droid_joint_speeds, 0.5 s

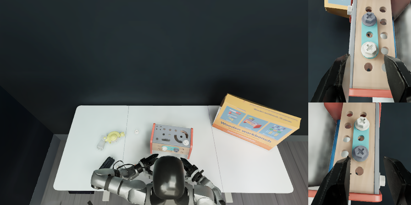R joints 27 -34 5 -36 -61 -25 1, 197 -79 140, 74 65 -16, 17 5 98, 40. L joints -55 87 -104 -35 29 8 44, 215 62 139, 58 -81 -10, -17 -1 -99, 40. Camera -118 45 1172, 57 4 -82, 4 -100 -2

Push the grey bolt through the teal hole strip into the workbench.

[-0.01, 0.00, 0.00, 0.01, -0.01, -0.01, -0.02, 0.50, 0.00, 0.00, 0.00, 0.00, 0.00, 0.00, 0.00, 0.50]
